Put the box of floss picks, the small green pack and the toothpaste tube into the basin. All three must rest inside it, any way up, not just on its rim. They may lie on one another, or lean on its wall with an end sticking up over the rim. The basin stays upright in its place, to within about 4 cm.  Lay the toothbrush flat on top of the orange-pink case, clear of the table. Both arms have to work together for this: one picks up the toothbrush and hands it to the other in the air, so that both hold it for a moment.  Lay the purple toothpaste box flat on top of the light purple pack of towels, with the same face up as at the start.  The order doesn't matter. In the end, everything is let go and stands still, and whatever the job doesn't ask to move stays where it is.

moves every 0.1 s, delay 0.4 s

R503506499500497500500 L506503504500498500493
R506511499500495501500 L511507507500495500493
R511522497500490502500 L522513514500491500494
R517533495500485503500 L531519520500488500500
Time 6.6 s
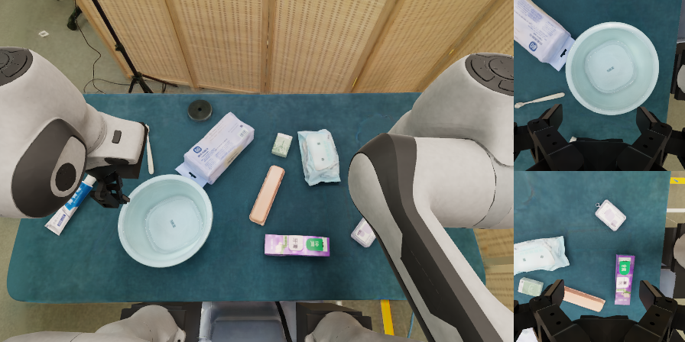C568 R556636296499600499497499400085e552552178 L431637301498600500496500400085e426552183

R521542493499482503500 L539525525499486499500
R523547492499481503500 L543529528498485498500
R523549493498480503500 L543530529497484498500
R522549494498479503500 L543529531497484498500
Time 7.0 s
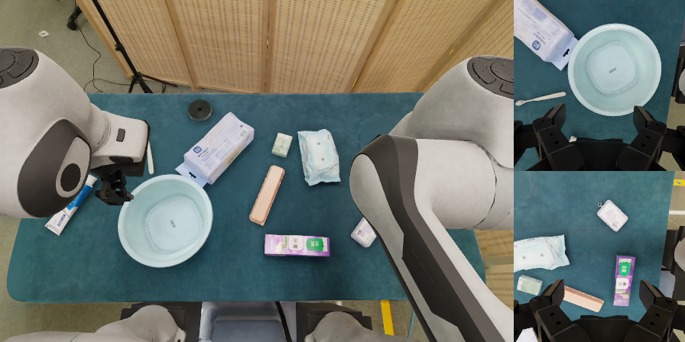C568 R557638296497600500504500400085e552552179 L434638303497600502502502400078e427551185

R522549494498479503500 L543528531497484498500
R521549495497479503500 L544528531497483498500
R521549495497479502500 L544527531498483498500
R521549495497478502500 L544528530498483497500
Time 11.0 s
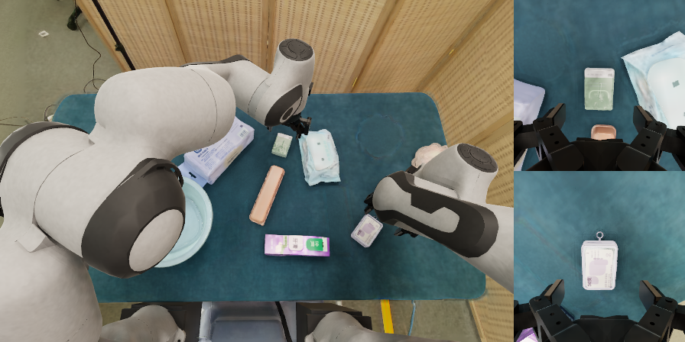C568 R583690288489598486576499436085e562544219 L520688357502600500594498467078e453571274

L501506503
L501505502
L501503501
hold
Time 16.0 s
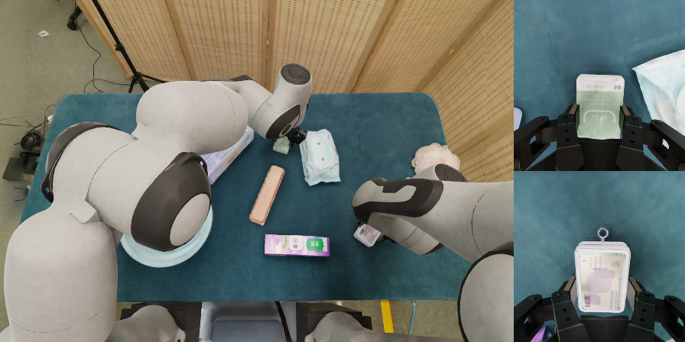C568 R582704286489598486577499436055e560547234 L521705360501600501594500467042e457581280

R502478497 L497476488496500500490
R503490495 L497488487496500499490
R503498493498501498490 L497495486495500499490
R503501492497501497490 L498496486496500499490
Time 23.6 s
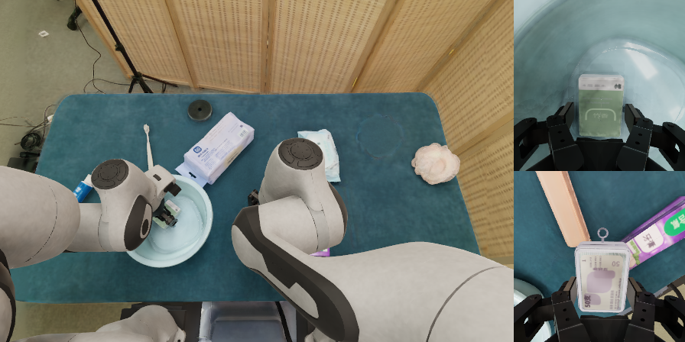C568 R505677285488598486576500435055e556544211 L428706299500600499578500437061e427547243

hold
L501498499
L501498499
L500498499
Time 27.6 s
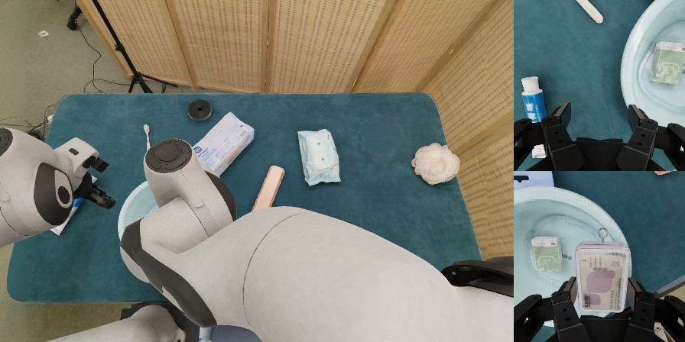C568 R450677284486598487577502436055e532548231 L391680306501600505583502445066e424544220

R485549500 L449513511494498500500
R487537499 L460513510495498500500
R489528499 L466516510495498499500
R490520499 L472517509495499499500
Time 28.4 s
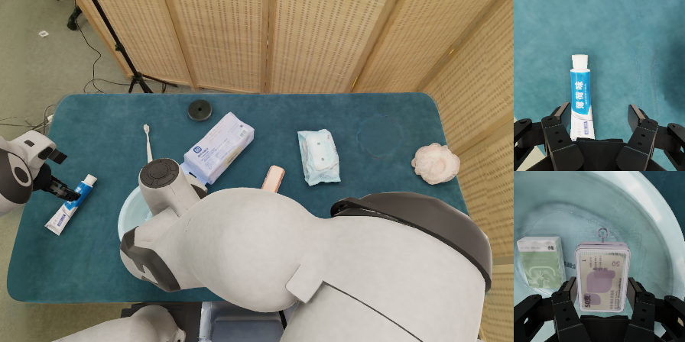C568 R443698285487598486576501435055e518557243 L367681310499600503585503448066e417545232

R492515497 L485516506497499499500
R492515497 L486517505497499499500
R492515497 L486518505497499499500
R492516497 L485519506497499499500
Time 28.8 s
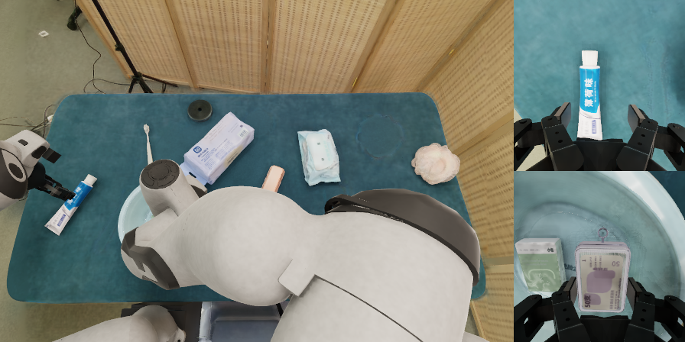C568 R443699285487598486576501435055e517557244 L363683310499600502586502449066e415546235

R492515497 L486518506497499499500
R492513497 L488516506
R492512497 L490514506
R492511498500500498514 L491512506
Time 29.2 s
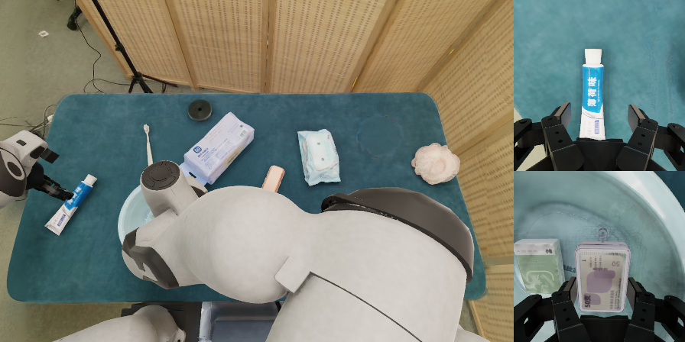C568 R443700285487598486576501435055e517558244 L361684311500600502586501449066e414547238

R493510498500500499514 L492511505
R495508499500500499514 L492511505
R497505500500500499509 L493511504
L495510503
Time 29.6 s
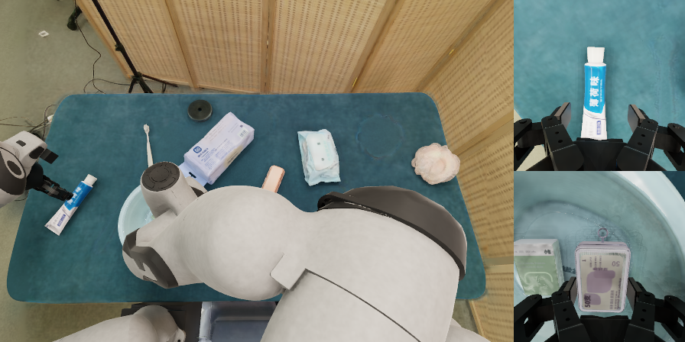C568 R442702285488598486576500435055e516559245 L360686311500600501586501449066e413548240

L498507502
R502497500 L500503501
R503497499 L502499500
R503497499 L503496500
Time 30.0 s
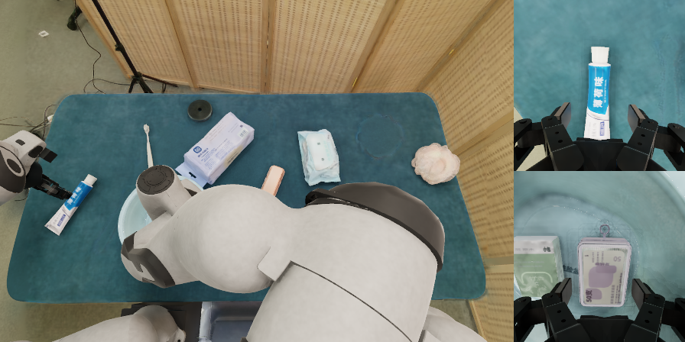C568 R440705284489598486576500435069e514561246 L358688312500600500586500450066e412549242

R503497499 L504496499
R503497499 L503496499
R503497499 L503496498
R503497499 L503496498
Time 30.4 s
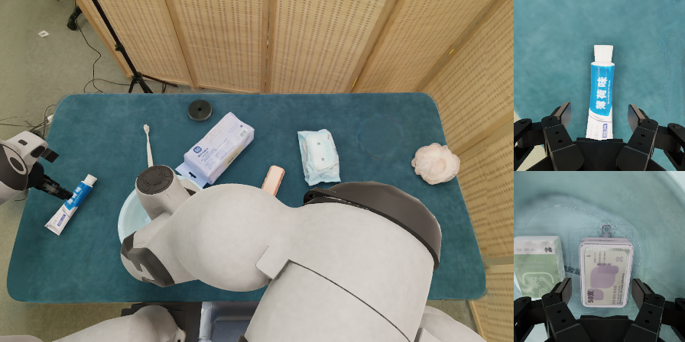C568 R440704285489598486576500435069e514561247 L357689312500600499586499450066e411550245

R503497499 L502496498
R503497499 L503496498
R503498499 L503496498
R503498499 L503497497
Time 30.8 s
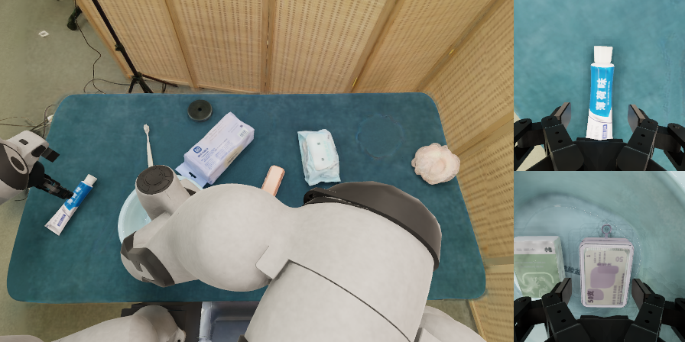C568 R440704285489598486576500435069e514561246 L357689313500600499586499450066e411550245

R503499499 L503499497
R503499499 L503500497
R503500499 L502501498
hold
hold
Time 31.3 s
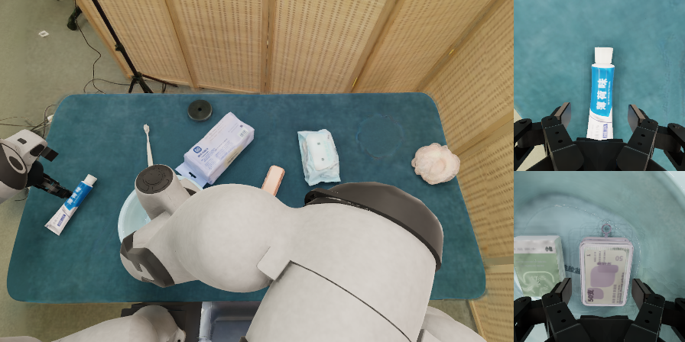C568 R440704285489598486576500435069e514561246 L357688313500600500586500450066e412549244

hold
hold
hold
R499494502 L499509501
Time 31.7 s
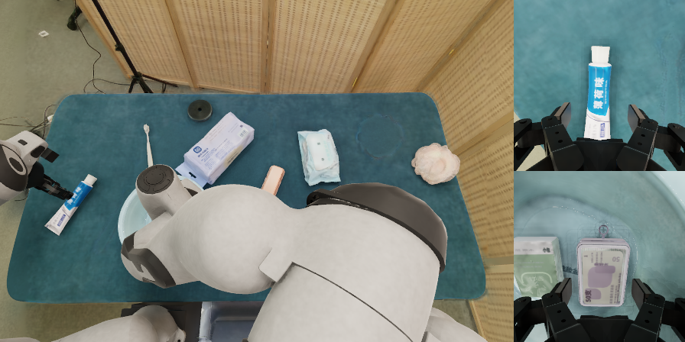C568 R441704284489598486576499435069e514560246 L358688312500600499586499450066e412549244

R500488502 L499517501
R502476504 L499531501
R504465505 L498544502
R506457504500501500511 L496550504
R508452503501503500511 L495551504
R518458499503507498510 L494545505
R528466496504510496500 L493537506
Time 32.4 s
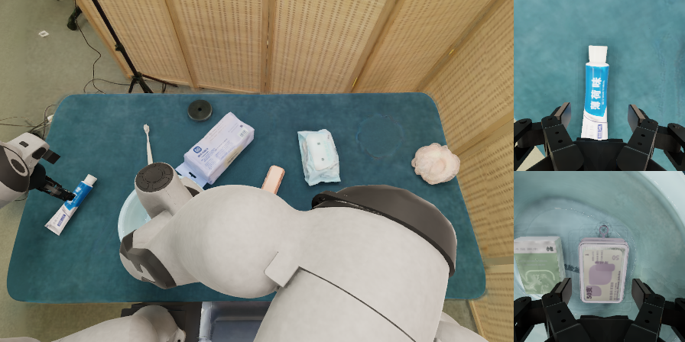C568 R441700285489598486576499435069e517558244 L359691311502600500587499450066e411550246

R539479492505512494500 L491528507
R545488490505514494500 L490523508
R548494489505514494500 L489518508
R548497489505514494500 L489516508
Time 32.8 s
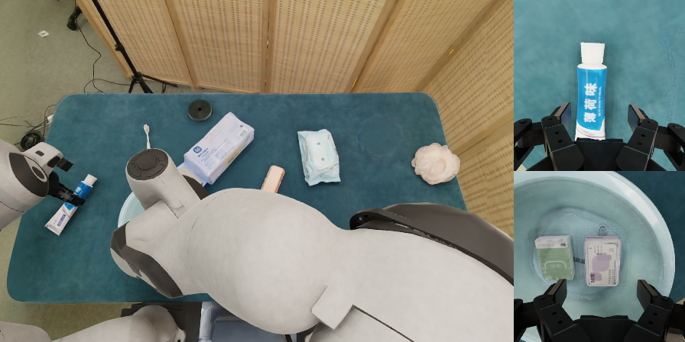C568 R443688287489599488574500432080e523553239 L360701310501600499587498450066e409553252

R546498491506514494500 L490514507501501501488
R544498492506514495500 L490513507501501501488
R543498492506514495500 L491513507501501501481
R543498492506514495500 L491512507501501501492
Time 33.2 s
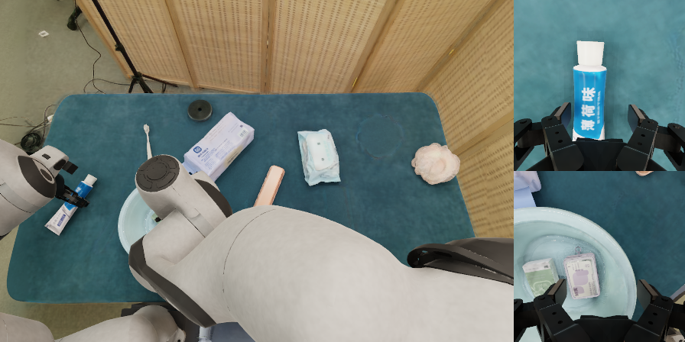C568 R458683284497600495562498421080e532548231 L360705310501600499587498450066e408555256

R544498493506514495500 L492511506500501501486
R545498494505515495500 L495509504500500501494
R546497495504515494500 L497504502500500501488
R547496496504515494500 L499500502500500500494
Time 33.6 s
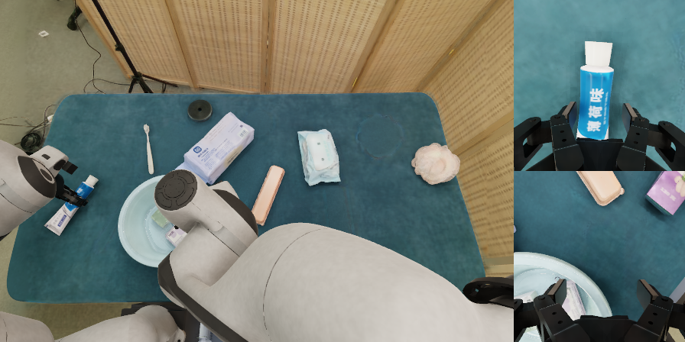C568 R471683282504600499551498414080e538546226 L359706311501600499586499450050e407556256

R547496496504514493500 L499497501500500500494
R547496495503514493500 L500496501
R547496495503514493500 L500496501500500500463
R546496495503514493500 L500495500500500500463
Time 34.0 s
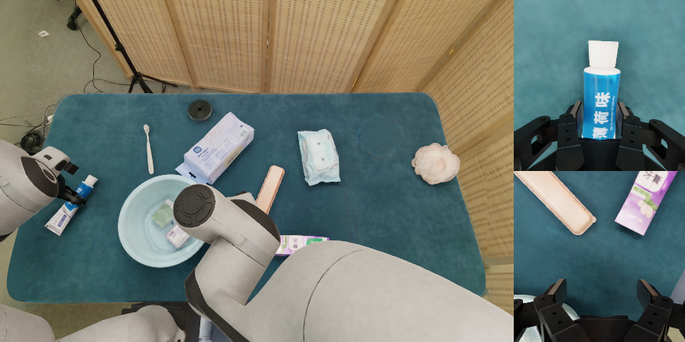C568 R484684280511599503537499407080e544544221 L358709312500600499586499449039e406558259

R546497495503514493500 L500495500500500500463
R546497495503514492500 L500494500
R544500495502514492500 L500490500
R543503495502514492500 L500486500
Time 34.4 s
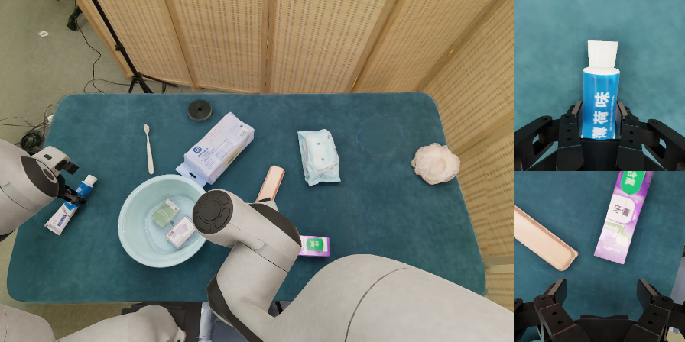C568 R500684277521598503520498402080e550544215 L358708312500600499586500449037e406558259

R534508497502512494500 L501478499
R526512498501510495500 L502470498
R515509500501506497500 L503462497
R506506502501503498500 L503458496
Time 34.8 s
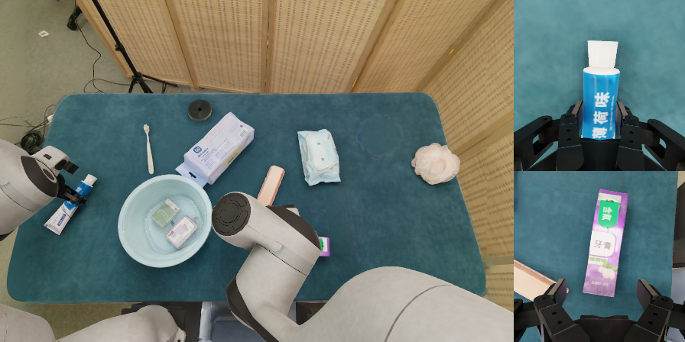C568 R512684275528596501507499400080e553543212 L358708312500600500586500449037e406557259

R499504503 L505458495
R497503504 L506465494
R496503504 L507470493
R497503504 L508475491
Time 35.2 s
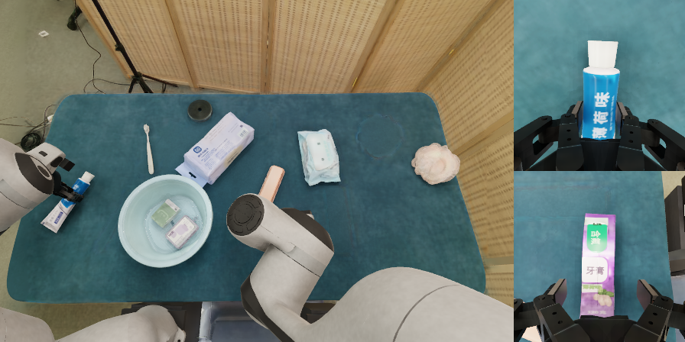C568 R521687274534594498496499400080e553544211 L356703314500600500586500449037e407556256

R497503504 L508478491
R497503504 L508479490
R497503503 L508478490
R498503502 L508477490
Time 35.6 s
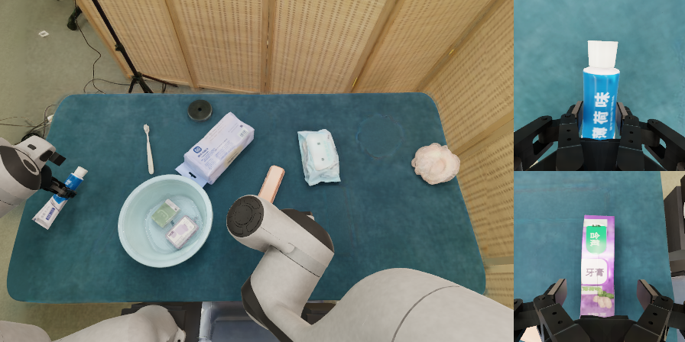C568 R521687274534594499496500400080e553544210 L356697315501600501586500449037e408553252

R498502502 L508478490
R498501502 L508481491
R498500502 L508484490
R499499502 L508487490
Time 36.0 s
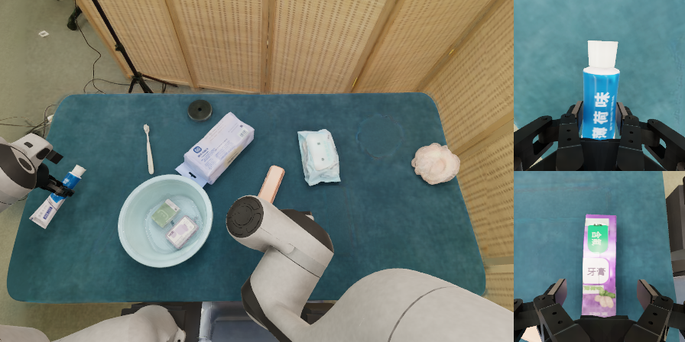C568 R521687274534594499496501400080e552544211 L356695315501600501586500449037e409552250

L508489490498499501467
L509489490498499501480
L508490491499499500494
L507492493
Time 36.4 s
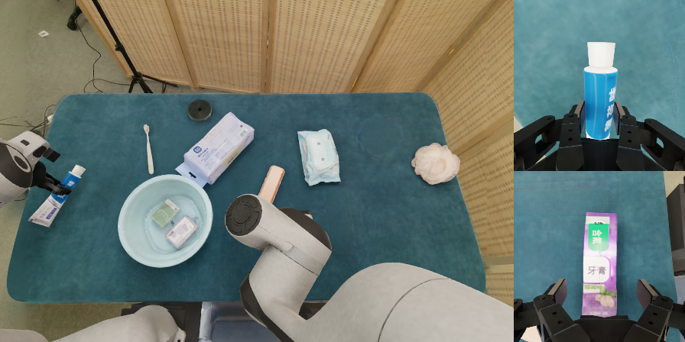C568 R520688275534594499496500400080e551543212 L356692315501600501586500449020e410551248

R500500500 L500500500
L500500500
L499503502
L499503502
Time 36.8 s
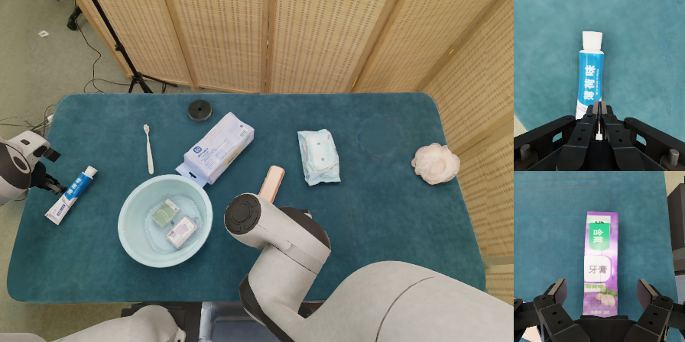C568 R520688275534594499496500400080e551543212 L358690313500600500586500449001e411550246

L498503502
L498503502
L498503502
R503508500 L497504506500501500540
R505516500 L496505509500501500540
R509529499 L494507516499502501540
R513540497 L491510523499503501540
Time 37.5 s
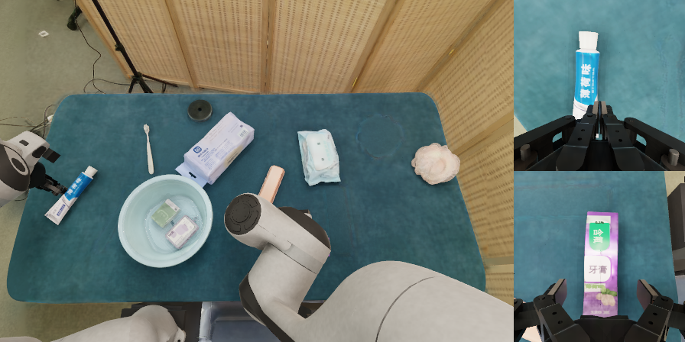C568 R520688275534594499496500400080e551543213 L358689312501600500586500449001e412549244

R514543494 L490521526499503501540
R513541493 L489534526499503500529
R510533494 L490546521498503500517
R507525496 L490554518499502500505
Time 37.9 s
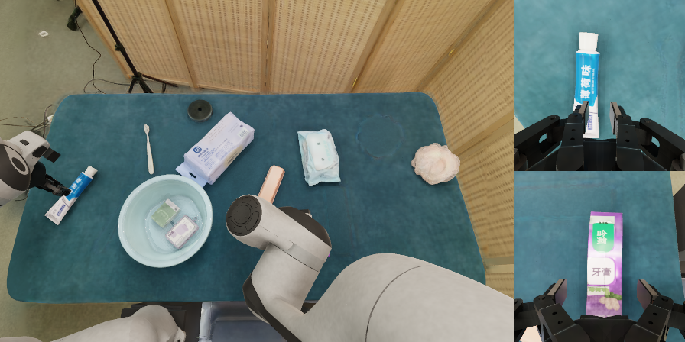C568 R522692276535594501497502400080e548544218 L358689314500600500586500449037e412550245

R505517498 L491552515
R503511501 L491547513
R502507503 L491538512
R501505503 L490531512
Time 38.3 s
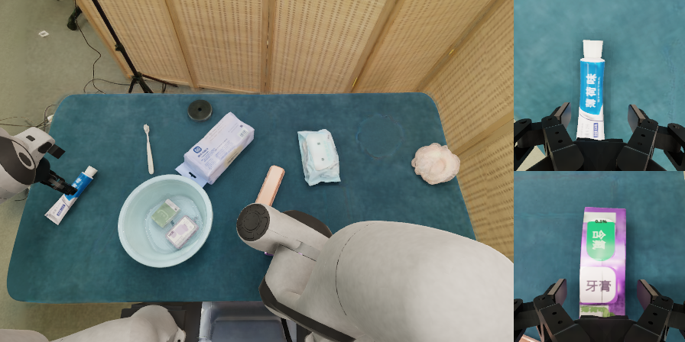C568 R526703274535594499497500400080e543545228 L358694317499600498585500447066e410552251

R501503503500500501488 L490525512
R501502503500500501488 L491522512503501499500
R501501503500500501481 L491520511503501499500
R500501503500500501492 L492519511503501499500
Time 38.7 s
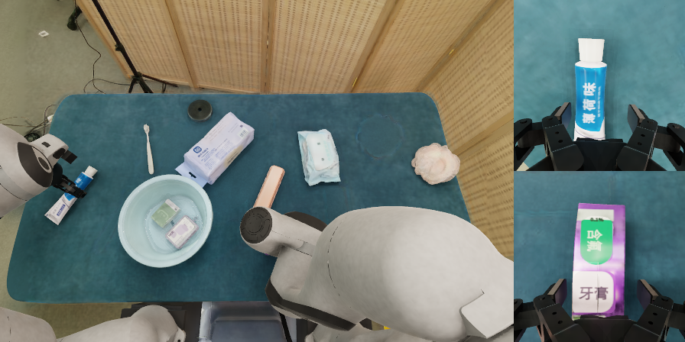C568 R527706274535594499497500400080e542546233 L358704317499600497585499447065e408557258

R500500502500500501487 L492518510503501499488
R500500502500500501494 L492517510502501499488
R500499501500500501489 L492515510502501499481
R499499500500499501494 L492515510502501499492
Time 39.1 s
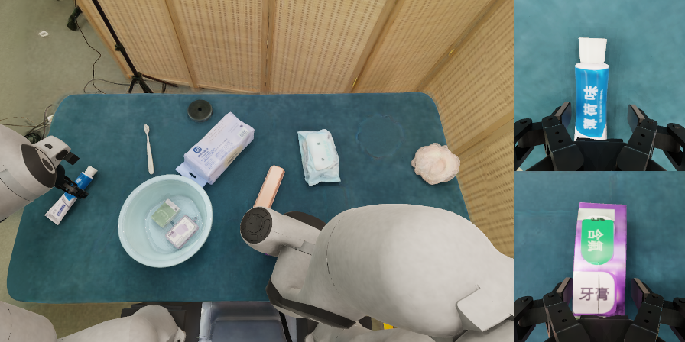C568 R527706274535594499497500400060e541546233 L358706318499600497585499447065e407558260

R499498499500499500494 L493514510502501499487
R499498499 L493514509502501499494
R499498499500499500460 L493513508502500499489
R499497499500499500460 L495511507502500499494
